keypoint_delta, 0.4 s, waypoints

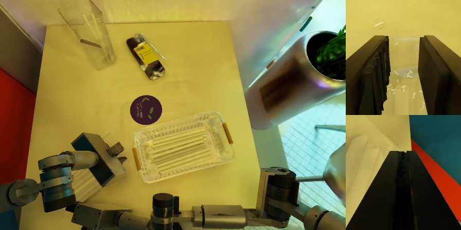R -264 685 -53, -90 41 16, -40 -91 7, 0. L -142 696 92, 21 96 16, 65 -1 -76, 21. Camera 750, 4 94 32, 100 -5 0

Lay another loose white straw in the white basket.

R500499501505509501500501502 L491510494495500502501499495
